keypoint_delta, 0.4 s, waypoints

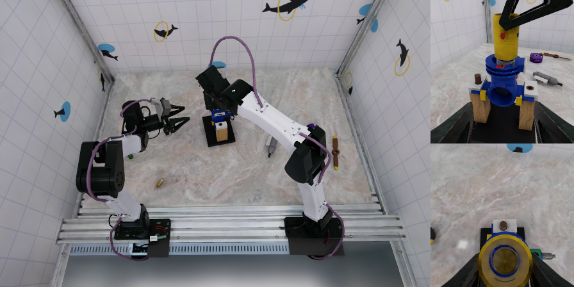R -24 699 588, -12 71 69, 98 0 17, 39. L -149 749 551, 93 8 37, 37 0 -93, 50. Camera 945, -4 87 49, 100 4 0

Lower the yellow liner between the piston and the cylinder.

R501505504509499502488500498 L500500500498500504502500496
